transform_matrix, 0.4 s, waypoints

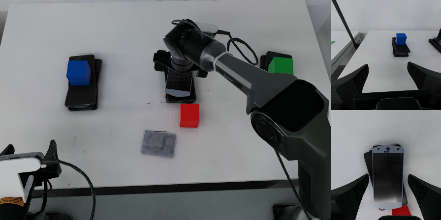R 402 -47 49, 26 -4 -96, -19 -98 -1, 93. L 166 302 108, 91 6 -41, 8 -100 3, 94. Camera -13 11 728, 40 -2 -92, -2 -100 1
right matrix: 0.946 -0.190 0.265 0.402 -0.185 -0.982 -0.044 -0.047 0.268 -0.007 -0.963 0.049; gripper: 0.093
left matrix: 0.402 0.079 0.912 0.166 0.056 -0.997 0.061 0.302 0.914 0.027 -0.405 0.108; gripper: 0.094

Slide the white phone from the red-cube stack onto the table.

right matrix: 0.945 -0.184 0.270 0.401 -0.176 -0.983 -0.054 -0.047 0.275 0.004 -0.961 0.041; gripper: 0.088
